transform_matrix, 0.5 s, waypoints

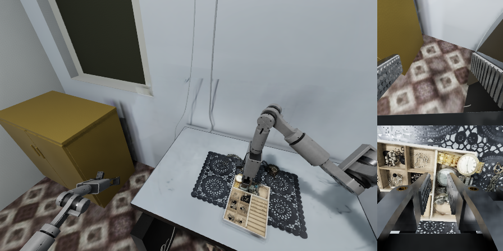R 471 -232 79, 5 -1 -100, 94 -33 5, 22. L 596 424 -67, 74 -3 -68, -1 -100 3, 81. Base. Camera 55 1 683, 81 0 -59, 0 -100 -1
right matrix: 0.330 0.943 0.046 0.471 0.944 -0.330 -0.012 -0.232 0.004 0.047 -0.999 0.079; gripper: 0.022
left matrix: 0.676 -0.010 0.737 0.596 0.014 -1.000 -0.027 0.424 0.737 0.028 -0.676 -0.067; gripper: 0.081
base: 0.000 0.000 0.000

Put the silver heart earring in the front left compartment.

right matrix: 0.276 0.957 0.091 0.597 0.961 -0.275 -0.029 -0.269 -0.002 0.095 -0.995 0.065; gripper: 0.021
left matrix: 0.676 -0.011 0.737 0.596 0.014 -1.000 -0.027 0.424 0.737 0.028 -0.676 -0.067
